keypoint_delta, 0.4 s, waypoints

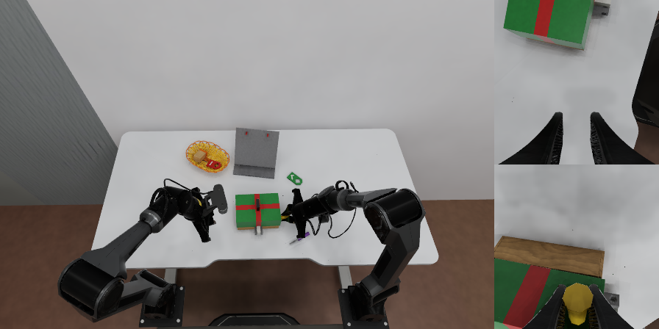R 131 965 406, -51 85 14, 4 18 -98, 14. L -110 862 359, 30 94 18, 26 10 -96, 20. Camera 1027, 0 84 54, 100 0 0

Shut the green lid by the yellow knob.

R500502499501497515501502486 L500500500501500496499499505
